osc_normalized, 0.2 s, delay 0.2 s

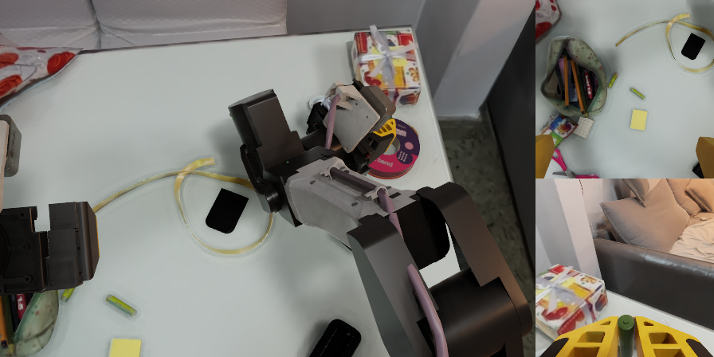R 482 -158 109, 49 -86 -17, -87 -49 -5, 9. L 272 228 301, 44 0 -90, 0 -100 0, 94. Camera 60 32 786, 46 -4 -89, -9 -100 0

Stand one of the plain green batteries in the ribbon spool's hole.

[0.005, -0.009, -0.020, 0.002, 0.002, -0.001, 0.92, 0.000, 0.000, 0.000, 0.000, 0.000, 0.000, -1.00]
